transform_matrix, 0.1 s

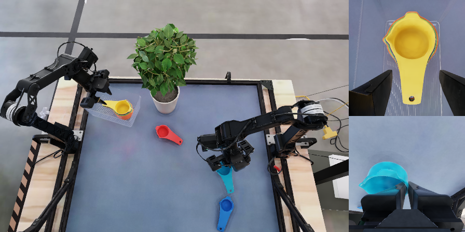R -74 -235 63, -33 -21 -92, 45 -89 4, 3. L 200 303 121, -12 -46 -88, -96 27 -1, 49. Camera -314 1 1035, 43 0 -90, 2 -100 1
right matrix: 0.834 0.445 -0.326 -0.074 0.397 -0.894 -0.206 -0.235 -0.383 0.043 -0.923 0.063; gripper: 0.003
left matrix: -0.243 -0.963 -0.120 0.200 -0.845 0.271 -0.461 0.303 0.476 -0.010 -0.879 0.121; gripper: 0.049

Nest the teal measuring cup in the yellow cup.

right matrix: 0.954 0.106 -0.282 -0.060 0.087 -0.993 -0.080 -0.192 -0.288 0.052 -0.956 0.074; gripper: 0.000
left matrix: -0.215 -0.973 -0.086 0.161 -0.842 0.229 -0.489 0.257 0.495 -0.032 -0.868 0.138; gripper: 0.050
